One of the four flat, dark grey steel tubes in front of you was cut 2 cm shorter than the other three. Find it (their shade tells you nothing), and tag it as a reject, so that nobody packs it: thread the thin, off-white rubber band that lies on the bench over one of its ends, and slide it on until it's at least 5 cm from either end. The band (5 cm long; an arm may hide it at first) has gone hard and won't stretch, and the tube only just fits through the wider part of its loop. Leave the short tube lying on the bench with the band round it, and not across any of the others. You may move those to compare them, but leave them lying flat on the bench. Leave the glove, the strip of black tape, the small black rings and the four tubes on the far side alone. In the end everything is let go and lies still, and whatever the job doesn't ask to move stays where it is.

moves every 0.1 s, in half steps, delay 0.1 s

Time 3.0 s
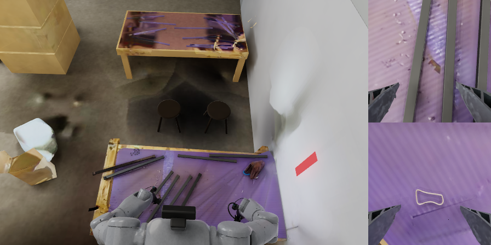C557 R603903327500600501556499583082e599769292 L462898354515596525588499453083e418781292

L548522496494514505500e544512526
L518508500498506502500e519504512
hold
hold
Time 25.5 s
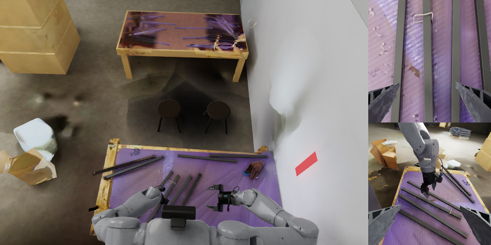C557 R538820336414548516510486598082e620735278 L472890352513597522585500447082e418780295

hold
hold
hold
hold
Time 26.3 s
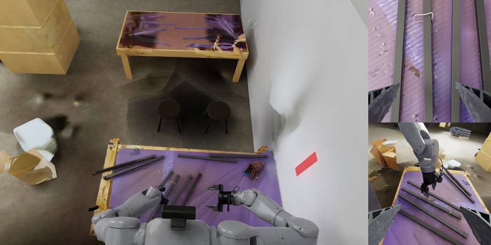C557 R538820336414548516510486598082e620735278 L472890352513597522585500447082e418780295

done
